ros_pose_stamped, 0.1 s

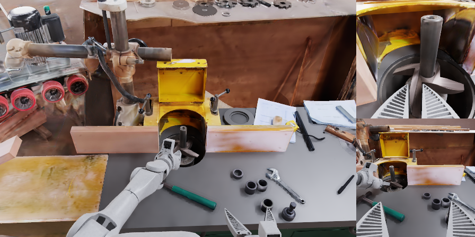R 342 -261 220, 93 1 -37, 1 -100 -1, 119. L 765 -56 25, 79 -24 -56, -29 -96 0, 22. Camera -116 -17 1030, 74 -4 -67, -5 -100 1
right_pose: {position: {x: 0.3421, y: -0.2608, z: 0.2201}, orientation: {x: -0.827, y: 0.000, z: -0.563, w: 0.006}}
right_gripper: {position: 0.1193}
left_pose: {position: {x: 0.7653, y: -0.0557, z: 0.0251}, orientation: {x: 0.874, y: -0.131, z: 0.462, w: 0.069}}
left_gripper: {position: 0.0219}

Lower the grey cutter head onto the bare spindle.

right_pose: {position: {x: 0.3528, y: -0.2847, z: 0.2084}, orientation: {x: -0.834, y: -0.014, z: -0.552, w: 0.016}}
right_gripper: {position: 0.1070}
left_pose: {position: {x: 0.7622, y: -0.0550, z: 0.0274}, orientation: {x: 0.874, y: -0.131, z: 0.462, w: 0.069}}
left_gripper: {position: 0.0369}
